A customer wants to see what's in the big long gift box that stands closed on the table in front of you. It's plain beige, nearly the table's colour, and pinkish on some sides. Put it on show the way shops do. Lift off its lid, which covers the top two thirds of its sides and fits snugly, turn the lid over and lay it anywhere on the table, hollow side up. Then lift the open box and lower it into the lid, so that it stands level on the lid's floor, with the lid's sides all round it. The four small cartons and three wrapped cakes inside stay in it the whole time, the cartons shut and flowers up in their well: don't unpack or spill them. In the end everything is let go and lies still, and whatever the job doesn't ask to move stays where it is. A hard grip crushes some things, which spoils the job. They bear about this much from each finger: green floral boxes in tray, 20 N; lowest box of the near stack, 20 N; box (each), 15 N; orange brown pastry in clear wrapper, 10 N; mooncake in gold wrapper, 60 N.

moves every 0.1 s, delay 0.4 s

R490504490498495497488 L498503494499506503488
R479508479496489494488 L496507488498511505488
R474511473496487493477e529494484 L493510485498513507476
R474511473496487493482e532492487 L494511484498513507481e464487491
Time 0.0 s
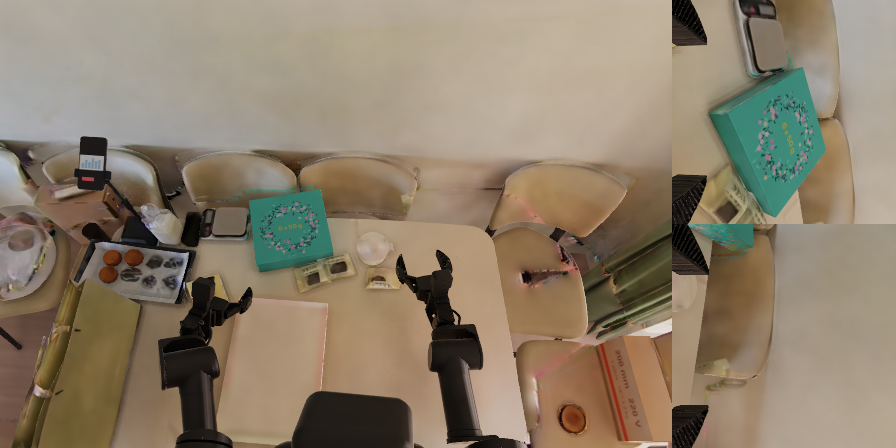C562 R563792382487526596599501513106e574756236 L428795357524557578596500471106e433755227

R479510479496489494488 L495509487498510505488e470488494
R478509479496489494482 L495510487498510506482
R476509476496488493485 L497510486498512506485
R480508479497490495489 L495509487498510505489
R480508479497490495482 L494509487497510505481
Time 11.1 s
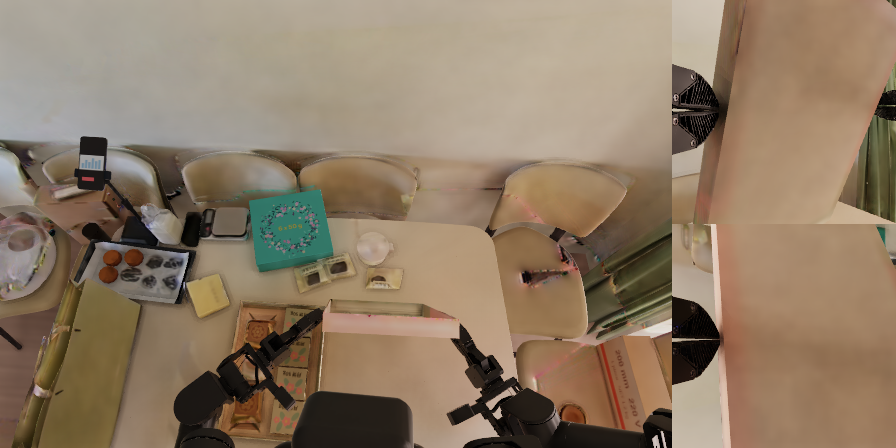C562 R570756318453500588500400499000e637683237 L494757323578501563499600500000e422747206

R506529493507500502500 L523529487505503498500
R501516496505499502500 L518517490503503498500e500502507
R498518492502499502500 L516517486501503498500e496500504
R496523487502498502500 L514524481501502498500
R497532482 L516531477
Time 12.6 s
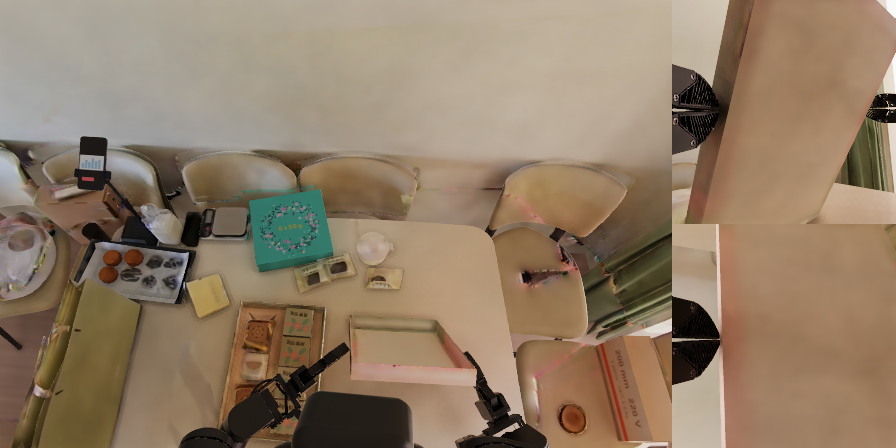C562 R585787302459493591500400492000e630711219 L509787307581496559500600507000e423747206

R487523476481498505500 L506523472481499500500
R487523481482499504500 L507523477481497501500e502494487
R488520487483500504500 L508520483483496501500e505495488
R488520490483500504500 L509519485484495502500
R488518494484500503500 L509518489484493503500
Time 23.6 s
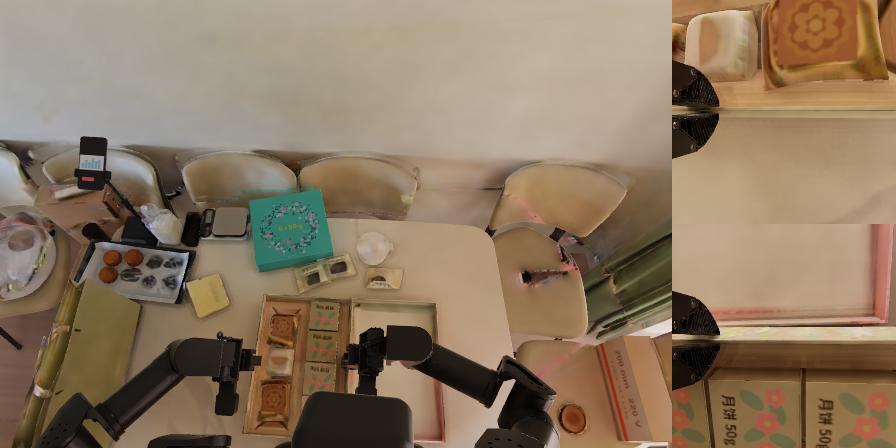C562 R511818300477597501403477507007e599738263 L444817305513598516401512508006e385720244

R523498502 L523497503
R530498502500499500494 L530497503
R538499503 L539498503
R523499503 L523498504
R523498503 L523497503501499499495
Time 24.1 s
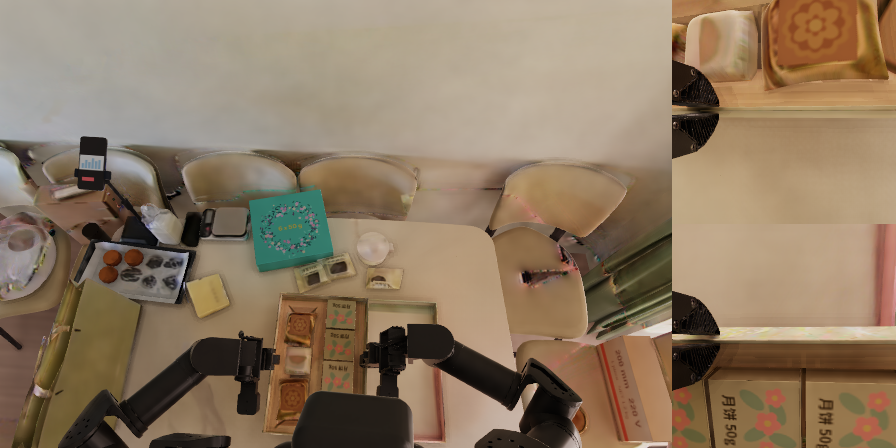C562 R524818301477597502403477506007e608733260 L457817305512598516401511507006e391729246

R530497503 L530497504
R539498503 L539497503
R523498503 L523498504
R523498503 L523498504
R530498503501499500494 L530498504501499499495
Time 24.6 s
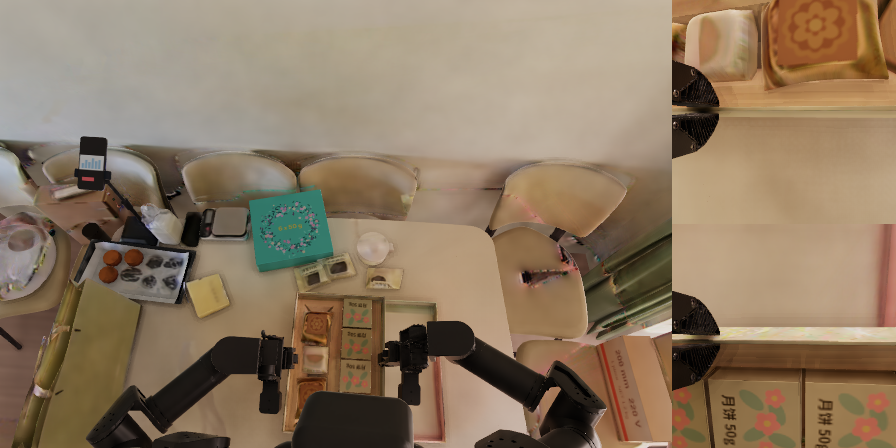C562 R538818302477597502403477505007e615727258 L471817306512598516401511507005e399736249

R535498504 L535497503
R523498502 L523497503
R519499502 L519497503
R518499502 L518497503
R518498502 L518497503
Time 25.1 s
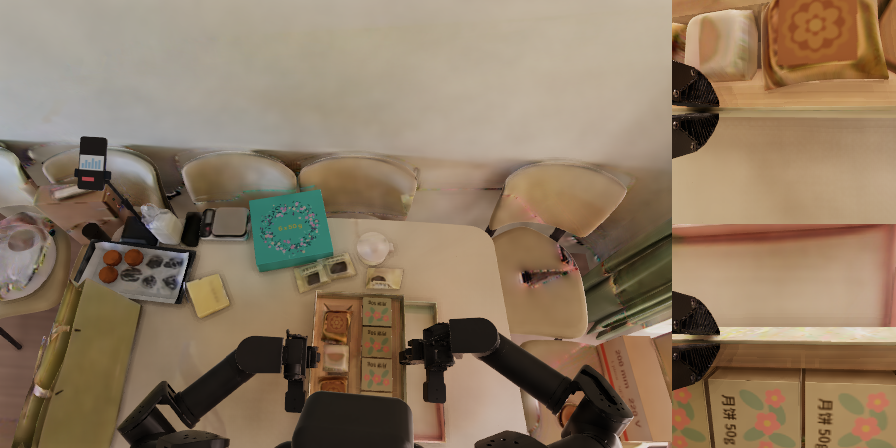C562 R552817304477597502403477504007e622720255 L485817306512598517401511506005e409743252

R514498502 L515498503
R512498502 L512498503501499500495
R510498502 L510497503
R508498502 L509497503
R508498502 L508498504
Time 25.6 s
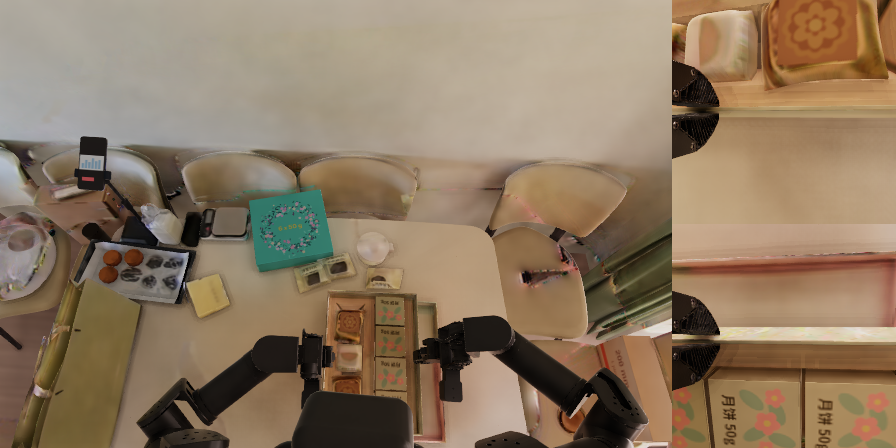C562 R561817304478597502403478504007e625716253 L494817307513598517401512506005e417747254

R508498502 L508498503
R507498502 L507497503
R504498502 L504498503
R502498502 L502498503
R501498502 L501498503
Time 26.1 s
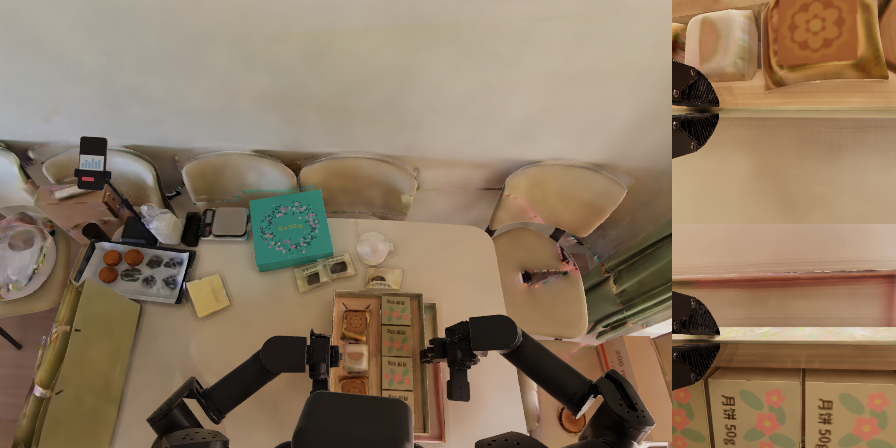C562 R566817304478597502403478504007e626714252 L499817307512598517401511506005e420748255

R501498502 L501498503
R501499501 L501498503
L501498502
L501499502
L500499502
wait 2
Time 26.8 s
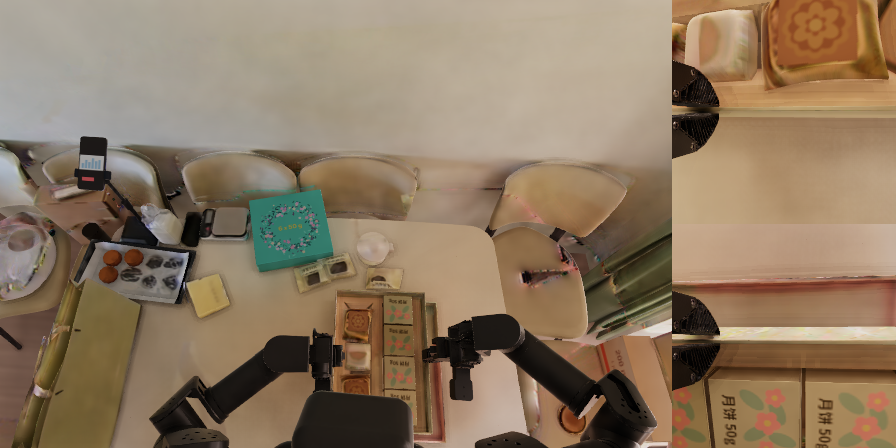C562 R567817305478597502403478504007e627713252 L500817307512598518401512505005e422749256

R509506498502500503494 L510498499502500502495
R519512496504500506494 L520497497505500505495
R527516490504500506493 L528497492505500506495
R527518489504500507493 L529497491505501507495
R523513486502501504493 L525499488503501505495
R519509482 L520501485
R513507483 L514506486
R511507485498499499494 L511510487498500499495e502500502
R505509491496499496494 L505517493496500496495e494497506
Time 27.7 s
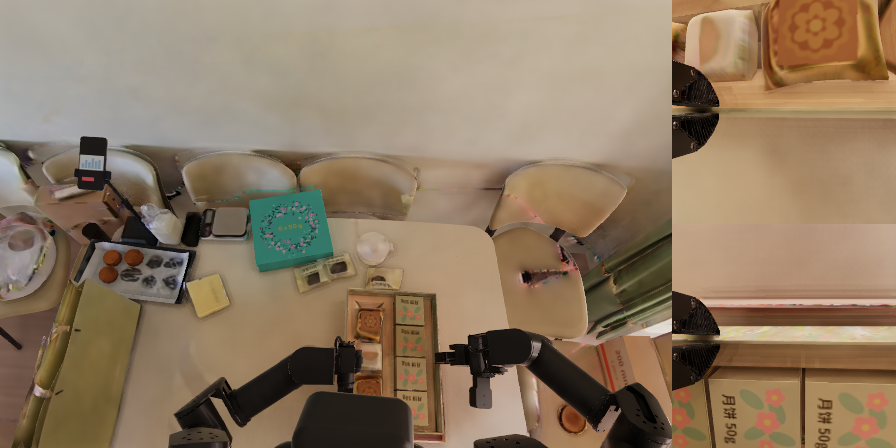C562 R577822304467594510406467502007e630709247 L510815306503597526400501505005e432752256

R500510497495500495494 L499522499496500495495
R496506501498500498494 L496514502
R497506500498500499494 L497512502498500499495
R497508500498499498494 L497515502498500498495
R496508501498499498494 L496515501498500498495
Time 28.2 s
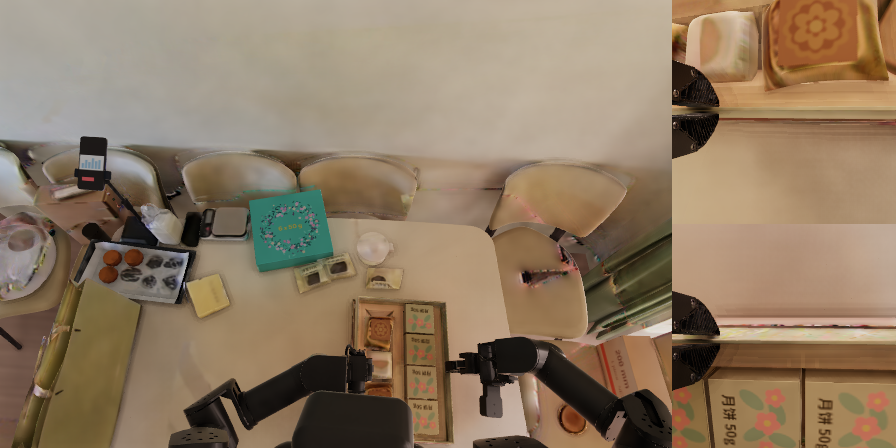C562 R583826299471595508404471503007e631707245 L517820302506597523400505506006e435752256

R497505499 L497509500
R497505499498500499494 L497508500
R497506499 L497509500499500499495e496497505
R497506499 L497509500e496497506
R498505499499500499494 L498508500
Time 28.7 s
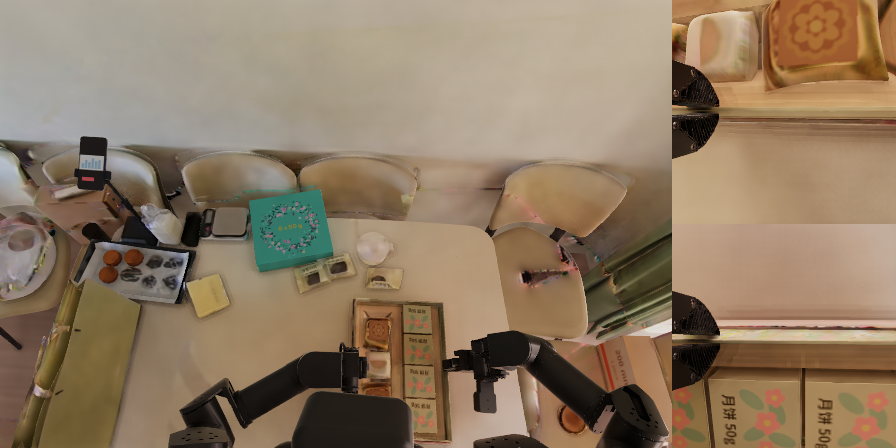C562 R583829300475597505403475503007e629711247 L516826303510597520401510505006e434752257

R498506499 L498509500499500500495
R498506499499499499494 L498509500498500499495
R498504499 L498506499
R498502499 L498503499
R498501498 L498502499
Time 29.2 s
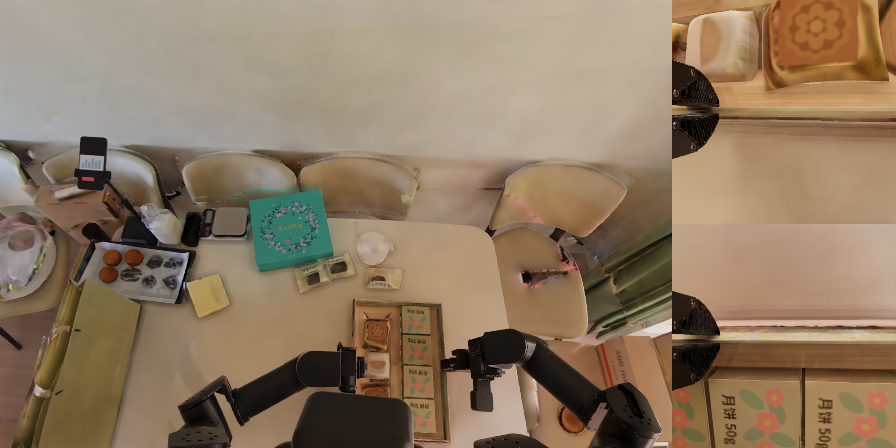C562 R582831300477597503403476504007e628713249 L516830303512597519401511505006e432751258

R499501498 L498502499
R499501498 L498502499
R499501498 L499502499
R499501498 L499501499
R499501499
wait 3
R499500499499500500514 L499500500500500500514
R500500499499500500510 L499500500500500500511
R500500502500501500507 L500500500500500500508
R501500504 L502500498
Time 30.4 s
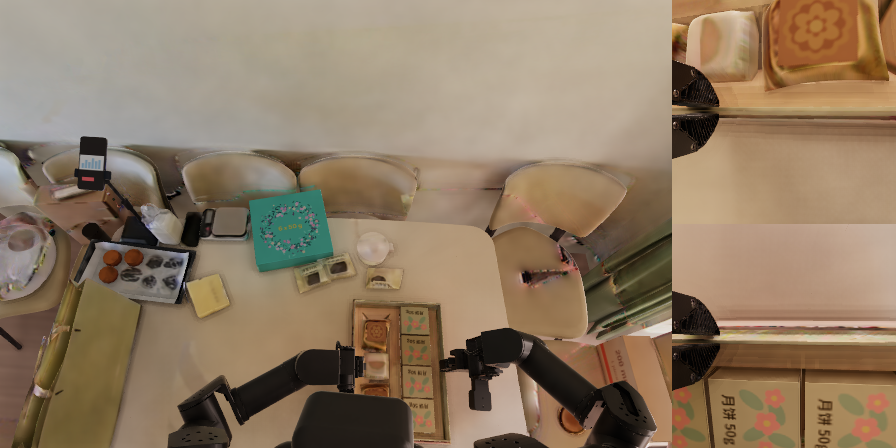C562 R582832300477597503403477504007e627714249 L515832303513598518401512505006e432751258

R501500503 L502500498
R501499502 L501500498
hold
R501488501 L501489499
R501477500 L500478499
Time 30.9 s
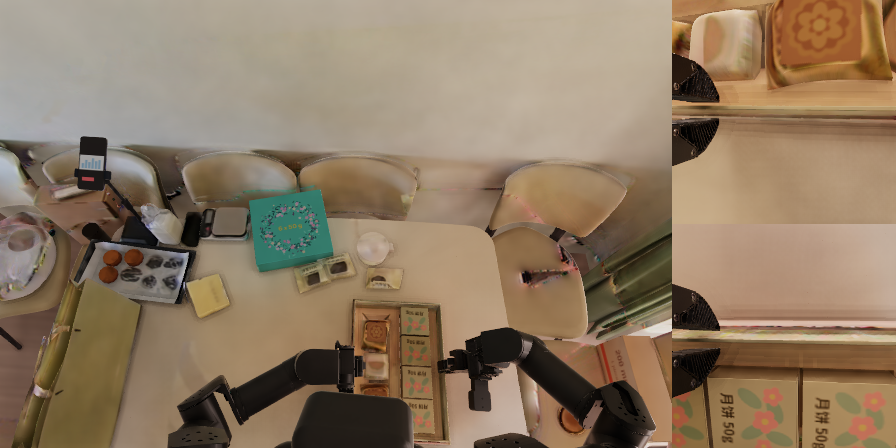C562 R582832300477597502403477504015e627714249 L515831303513598518401512505014e432751258

R508466501501499500507 L494467501500500500508
R514461500501499500507 L486462502501500500508
R520464500501500499511 L483464504501500499511
R521468499500500499508 L481469502500500499508
R512482499500500500505 L488483501500500500505
R504494502 L497495501
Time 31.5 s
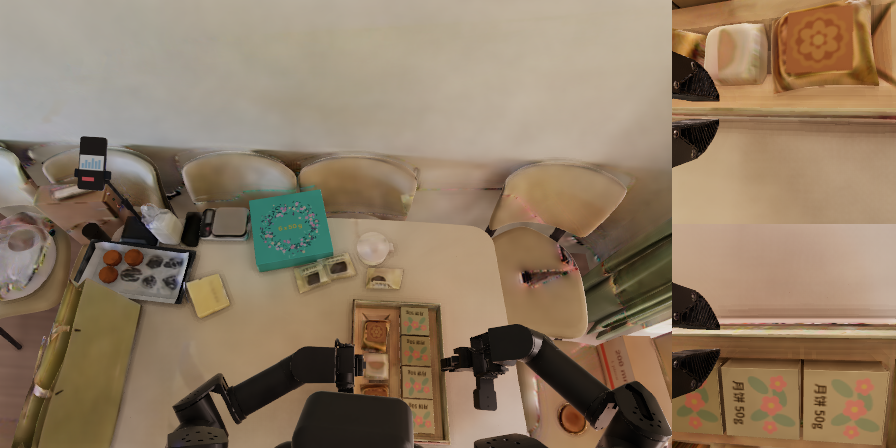C562 R583822300477597502403477504018e630709248 L513822303512598518401511505018e430750258

hold
hold
hold
hold
hold
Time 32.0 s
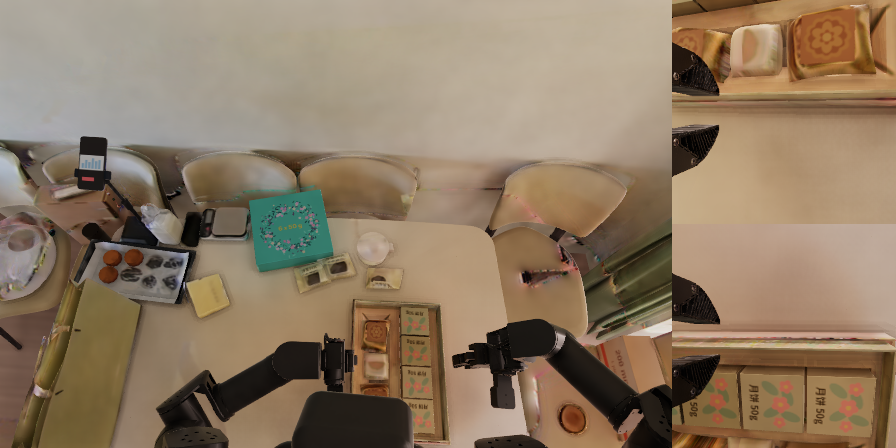C562 R589812300477597502403477504027e634700245 L508812303513598518401512505026e423748258

hold
hold
hold
hold
hold
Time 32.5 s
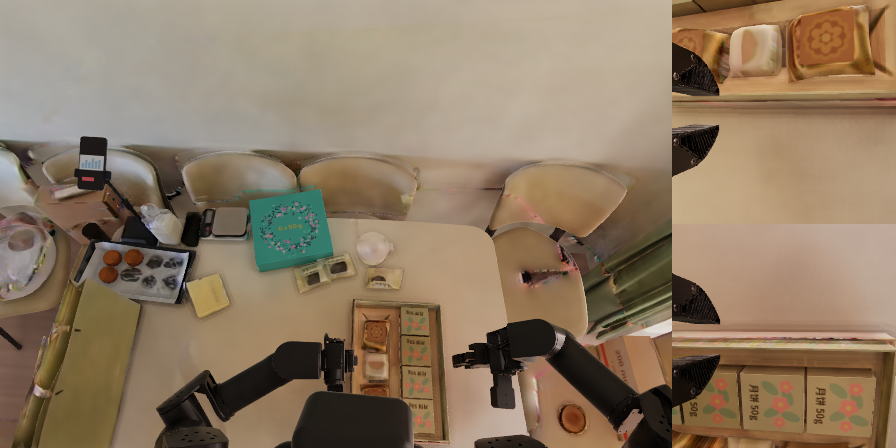C562 R589812300477597502403477504027e634700245 L508812303513598518401512505026e423748258

hold
hold
hold
hold
hold
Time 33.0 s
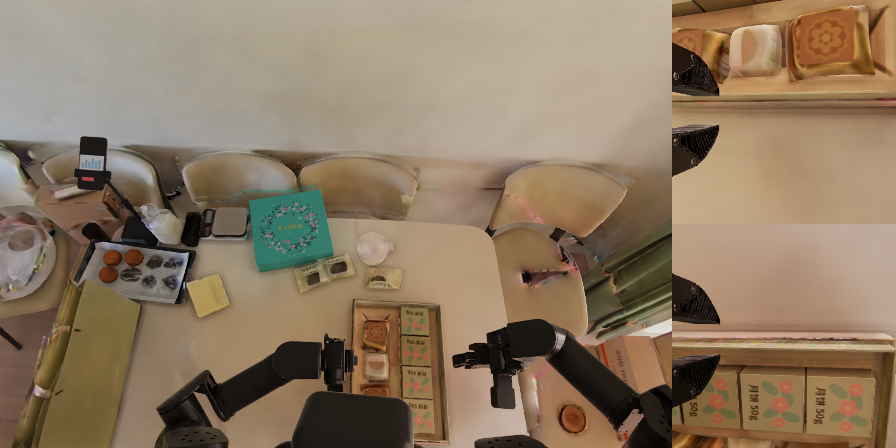C562 R589812300477597502403477504027e634700245 L508812303513598518401512505026e423748258

done
